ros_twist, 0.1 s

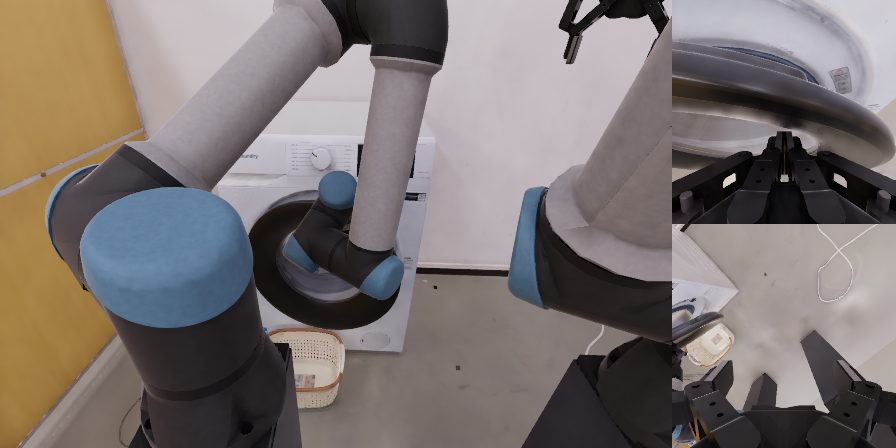R 337 -257 1063, 2 -1 -100, -67 -74 -1, 85. L 525 108 624, 62 -8 -78, -13 -99 0, 1. Camera -211 109 1114, 85 4 -52, 5 -100 0

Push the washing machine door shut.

right_twist: {linear: {x: 0.000, y: 0.000, z: 0.000}, angular: {x: 0.00, y: 0.00, z: 0.00}}
right_gripper: {position: 0.085}
left_twist: {linear: {x: 0.062, y: -0.018, z: -0.001}, angular: {x: 0.00, y: -0.03, z: 0.19}}
left_gripper: {position: 0.000}
